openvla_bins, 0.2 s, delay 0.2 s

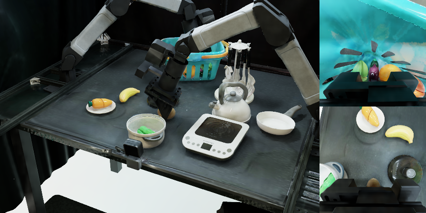R 26 24 1250, -37 74 56, 33 -46 82, 37. L 138 -154 1552, 27 93 25, -82 36 -45, 21. Camera 656, -1 -87 -49

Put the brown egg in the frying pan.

128 128 128 128 128 128 0 127 128 127 128 128 128 0
